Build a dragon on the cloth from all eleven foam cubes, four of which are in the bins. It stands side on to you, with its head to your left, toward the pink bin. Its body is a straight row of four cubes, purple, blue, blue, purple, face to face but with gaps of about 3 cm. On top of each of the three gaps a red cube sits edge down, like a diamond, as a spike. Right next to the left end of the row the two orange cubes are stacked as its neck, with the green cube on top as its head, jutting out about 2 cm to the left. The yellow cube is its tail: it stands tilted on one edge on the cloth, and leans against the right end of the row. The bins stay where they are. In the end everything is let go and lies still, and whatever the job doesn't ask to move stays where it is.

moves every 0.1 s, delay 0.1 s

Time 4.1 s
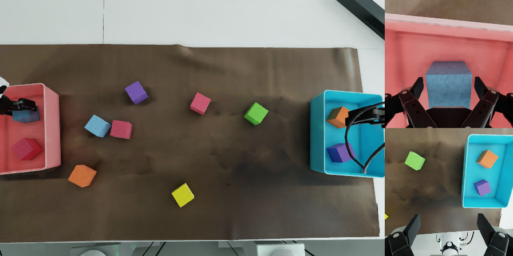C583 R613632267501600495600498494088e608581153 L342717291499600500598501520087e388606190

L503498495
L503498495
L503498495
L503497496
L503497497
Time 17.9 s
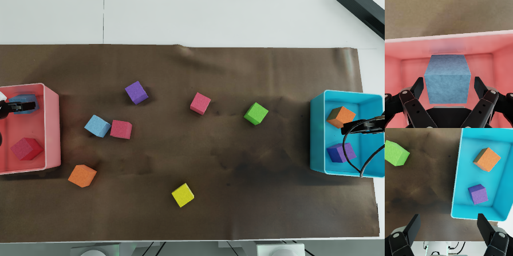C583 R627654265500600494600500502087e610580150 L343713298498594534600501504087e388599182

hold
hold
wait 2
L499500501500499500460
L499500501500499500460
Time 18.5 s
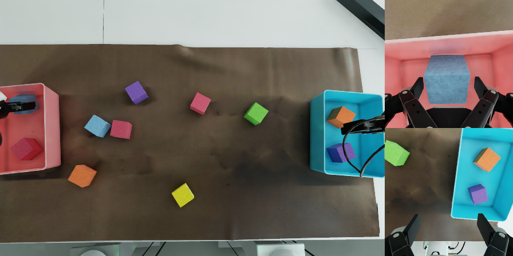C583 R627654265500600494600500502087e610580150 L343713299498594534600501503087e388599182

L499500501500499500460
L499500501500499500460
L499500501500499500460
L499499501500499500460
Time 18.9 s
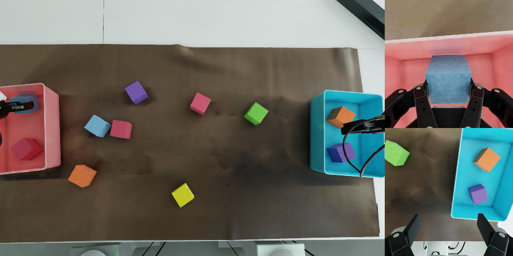C583 R627654265500600494600500502087e610580150 L343713299498594534600501503061e388599182

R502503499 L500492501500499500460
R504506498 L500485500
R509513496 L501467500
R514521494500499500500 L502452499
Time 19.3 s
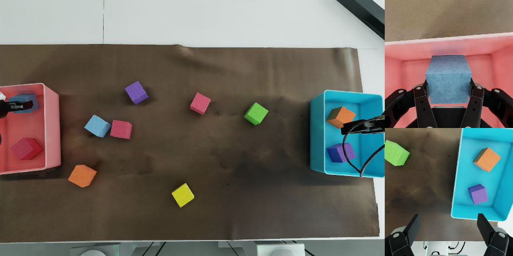C583 R627654265500600494600500502087e610580150 L343712299498594535600501503061e388598181

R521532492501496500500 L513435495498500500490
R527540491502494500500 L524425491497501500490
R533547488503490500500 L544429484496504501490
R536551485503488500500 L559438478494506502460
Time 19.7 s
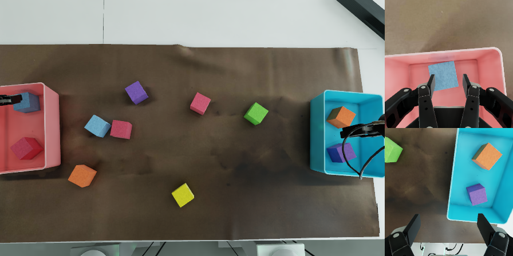C583 R632662263500600493600500504087e611580150 L347693301500593537600499502047e391593175

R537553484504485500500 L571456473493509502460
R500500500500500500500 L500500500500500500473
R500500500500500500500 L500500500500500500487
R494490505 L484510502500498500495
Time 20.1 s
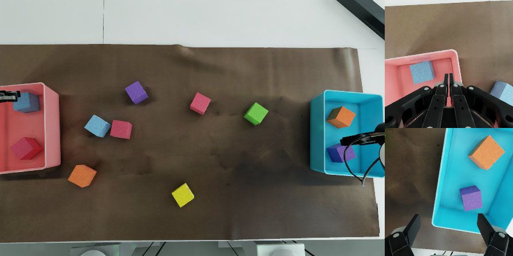C583 R640673259500600494599501511087e612580150 L362678299503593536600498496002e397588166

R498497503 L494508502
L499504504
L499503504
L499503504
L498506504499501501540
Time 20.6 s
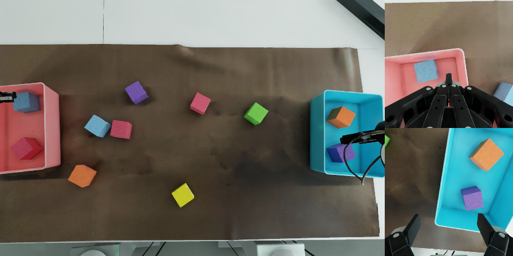C583 R639672260500600494599501510087e611580150 L359679298503593536600498498000e396588167

L497508504499501501540
L493513504498500501540
L489517504497500501540
L482524505494498501540
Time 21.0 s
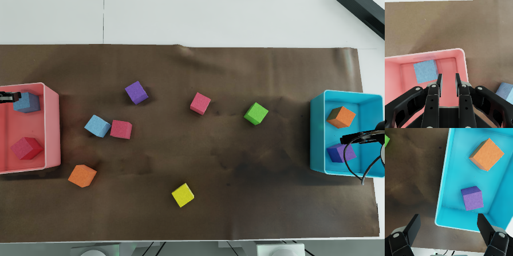C583 R638672260500600494599501510087e611580150 L359681299503594535600498498032e395589168

L476529505491495501540
L472534505486493501537
L470537505482490501524
L469538505479489502510
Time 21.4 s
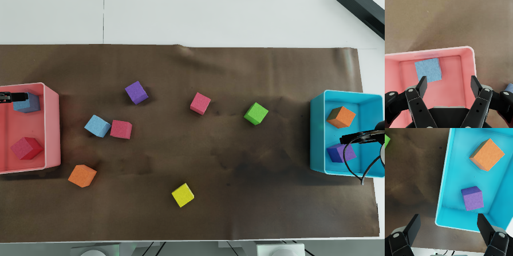C583 R638672260500600494599501511087e611580150 L355689299504596529600496502081e393593174

L469538506478488503500
L469540506479488503500
L469541506481489503500
L473541505485491504500
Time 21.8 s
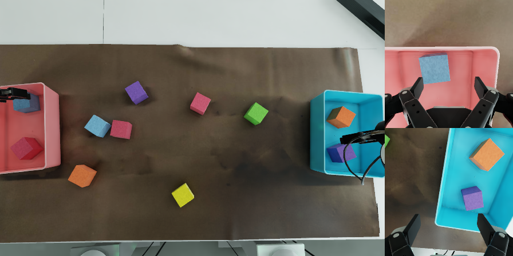C583 R638672260500600494599501510087e612580150 L349700300504599511599494512087e390602186

L477540503489493504500
L483536500492495505500
L487531497494497505500
L489523496495497505500
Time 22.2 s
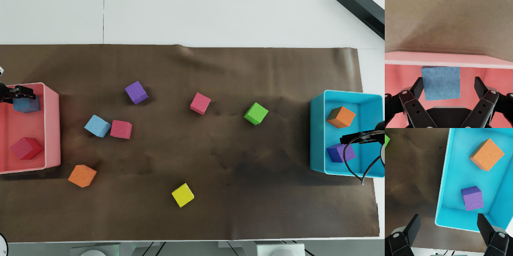C583 R638672260500600494599501510087e612580150 L345713302504600503598495517087e387611194

L489518497496498505500
L489512498497498506500
L489509498498498506500
L489506498498498506500
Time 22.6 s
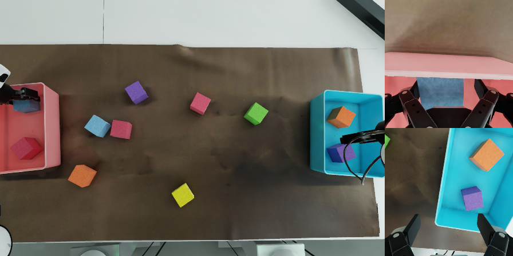C583 R638672260500600494599501510087e612580150 L345718302505600501598495517087e386614196

L490504497498498506500
L490502497498498505500
L490502497498498505500
L490502496498498505500
L490502496498498505500
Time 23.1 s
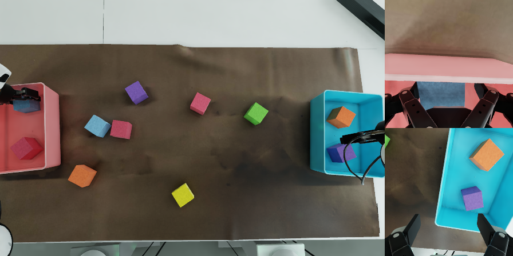C583 R638672260500600494599501510087e612580150 L345719302504600501598496518087e386614197

L492502497498498504500
L495502498498499503500
L497501499
hold
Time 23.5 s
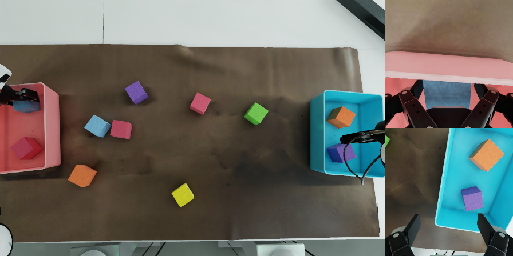C583 R638672260500600494599501510087e612580150 L342719301500600499598500519087e386615197

hold
hold
hold
hold
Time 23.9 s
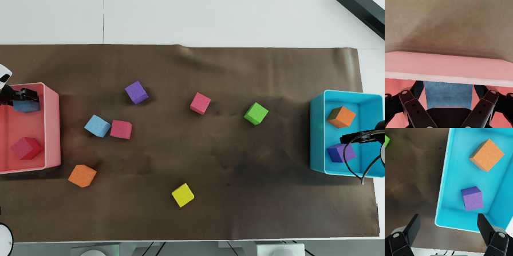C583 R638672260500600494599501510087e612580150 L342719301500600499598500519087e386615197

hold
hold
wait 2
L501499498500500500460
L501499499500500500460
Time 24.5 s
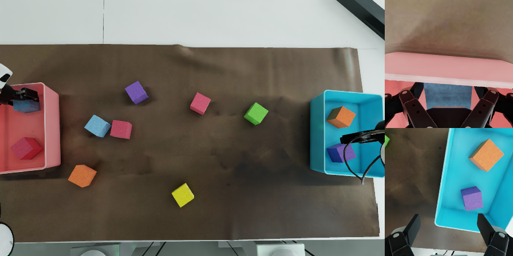C583 R639672260500600494599501511087e612580150 L342719301500600499598501519087e386615197

L501500499500500500460
L501500499500500500460
L500500498500500500460
L500500498500500500460
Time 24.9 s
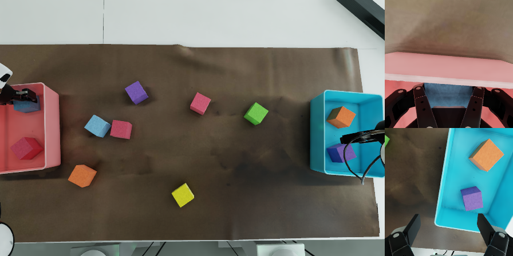C583 R639672260500600494599501511087e612580150 L342719302499600499598501519061e387615197

L500500498500500500460
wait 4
L501495498
L501491498
L501484497
L501478496
L501480496
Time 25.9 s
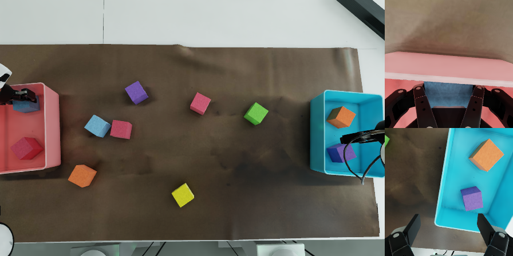C583 R639672260500600494599501511087e612580150 L342718301499600499598501519061e387614197

L501485496
L501491497
L502496497
L502498497
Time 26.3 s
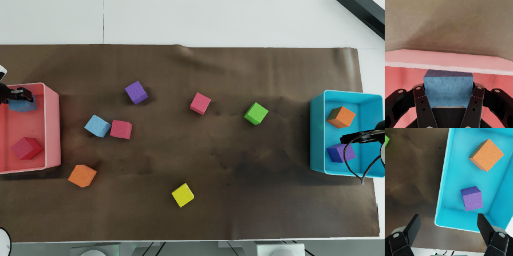C583 R639672260500600494599501511087e612580150 L342714301499600499598501519061e387613196

L502498498
L502497498
L502497499
L501497499
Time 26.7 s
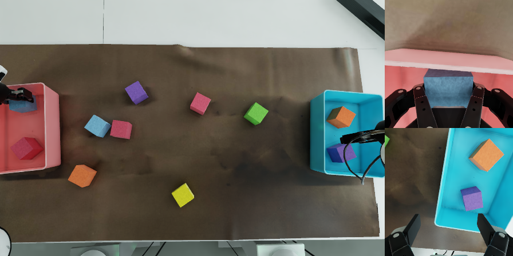C583 R639672260500600494599501511087e612580150 L342714301499600499598501519061e387613196

L501498499
hold
hold
hold
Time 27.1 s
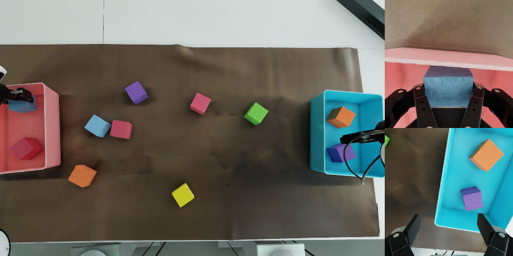C583 R639672260500600494599501511087e612580150 L342713300499600499598501519061e387612195

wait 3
R502503499 L499493501
R505506498 L499485501
R511516495500498500500 L501466501
R517525492501497500500 L503449500
R525539489502493500500 L518437498500501500490
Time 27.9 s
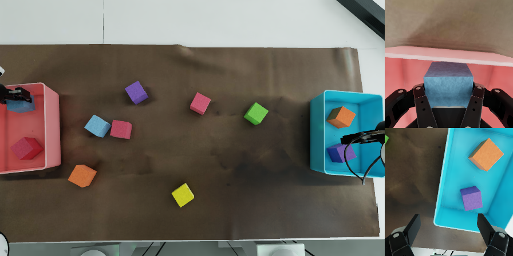C583 R640673260500600494599501512087e612580150 L343709300500600499598501519061e388610194

R531550486503490500500 L533432495500502500490
R535556483504486500500 L556441490500506500490
R535558481504484500500 L573452485500509500490
R532553482504486501500 L585469480500513500490
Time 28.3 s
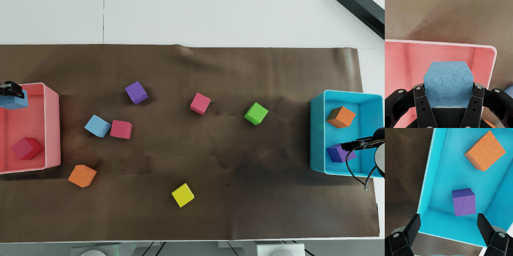C583 R649685257500600496597500523087e613580151 L352690299499600499599501516061e392603188

R527547484503489501500 L591481476500516499490
R520538488503493501500 L592491474500520499490
R515531491503496501500 L591496474501522499490
R509523494503498502500 L588501476502526500490
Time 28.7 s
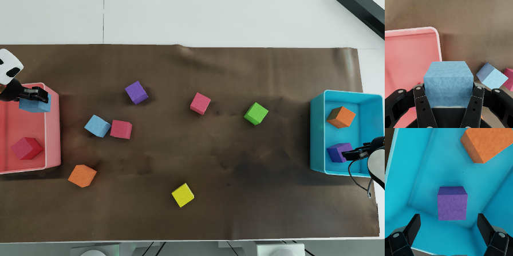C583 R658698252502600497594499535087e615581154 L380683293499600497600501500061e400594179

R505517496503500502500 L587503478502529500490
R502511498502501502500 L586506479503531499490
R500507499502501502500 L585507480503533499490
R498505499502501502500 L584509481503534499490
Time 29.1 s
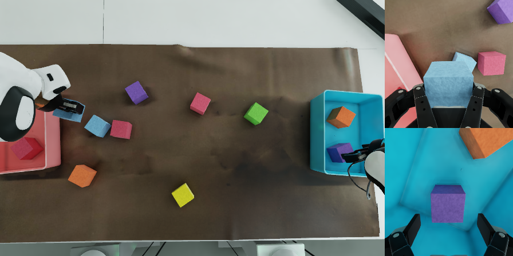C583 R661703251502600498593499537087e616582156 L409684286499600497596500474061e406590171

R498505500503501502500 L584510482502535499490
R498505500503502502500 L584510483502535499490
R498505499502502502500 L584511485502536499490
R499504498502501502500 L584511486502536498490
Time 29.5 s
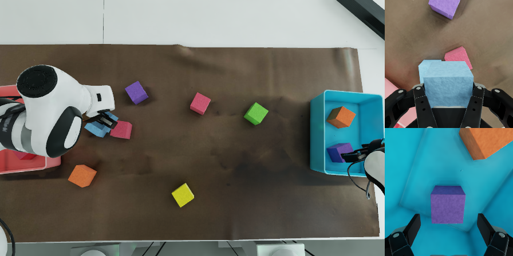C583 R660703251502600498593499537087e616582156 L436687279498600497582500443061e411588168

R499503499 L585512487502535498490
L586513489502535498490
L587515491502534498490
L589517492501532498490
